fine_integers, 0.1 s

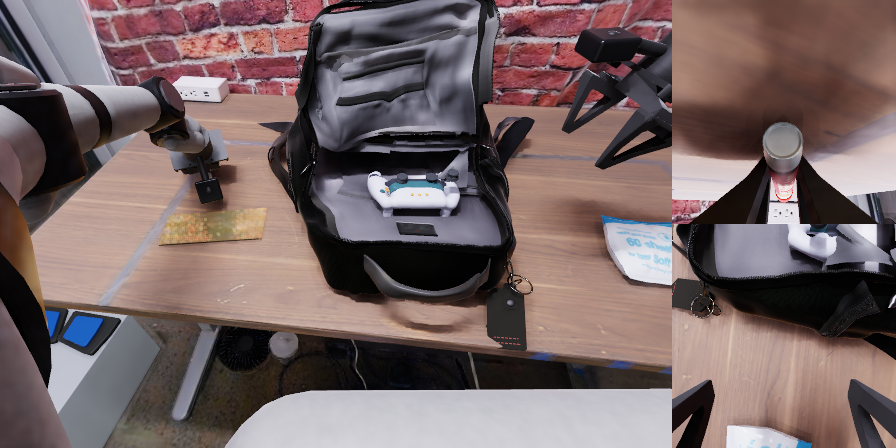R 448 -272 204, 0 40 -92, 100 0 0, 83. L 662 346 13, 51 21 -84, -38 92 0, 16. Base. Camera 64 61 441, 70 0 -71, 0 -100 0
44801,-27204,20371,-19973,-19899,-4191,8348,66184,34604,1348,-4980,25209,1474,1583,0,0,0

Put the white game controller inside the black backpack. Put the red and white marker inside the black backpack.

44575,-28245,20463,-20022,-19886,-4189,8426,66184,34603,1348,-4982,25202,1469,657,0,0,-3
